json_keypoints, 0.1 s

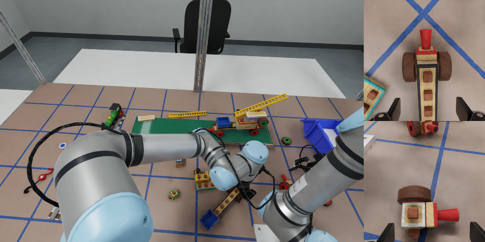R 323 -469 44, -16 70 -69, 98 22 0, 88. L 223 -158 94, -4 1 -100, -73 -68 2, 72. Camera -110 57 897, 67 3 -74, 6 -100 1
{"right": {"points": [342.2, -553.2, 127.0, 270.9, -480.5, 43.7, 375.9, -456.8, 44.1]}, "left": {"points": [227.7, -159.9, 213.6, 189.5, -189.5, 94.5, 256.6, -127.3, 92.8]}}

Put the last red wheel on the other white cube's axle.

{"right": {"points": [339.2, -537.7, 113.2, 267.5, -465.2, 30.1, 372.3, -441.0, 30.4]}, "left": {"points": [227.7, -159.9, 213.8, 189.6, -189.6, 94.8, 256.7, -127.4, 93.0]}}
